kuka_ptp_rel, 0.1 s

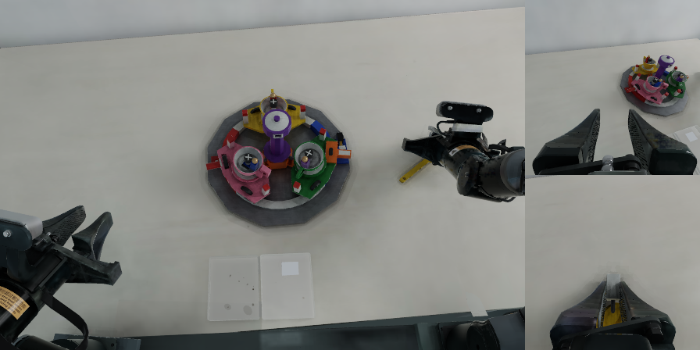R joints -3 108 -31 12 -29 -5, 382 -341 29, 72 -12 -68, -18 -98 -2, 16. L joints -15 22 -18 1 32 -7, 177 241 223, 83 -28 -49, -29 -96 6, 37. Camera 2 0 695, 43 2 -90, -4 -100 -4

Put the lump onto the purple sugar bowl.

R: PTP_REL {A1 0.69, A2 -2.26, A3 0.01, A4 0.26, A5 0.97, A6 -1.02}
R: GRIP(0.0)
L: PTP_REL {A1 0.86, A2 2.04, A3 -0.56, A4 -2.50, A5 0.74, A6 0.43}
L: GRIP(37.0)
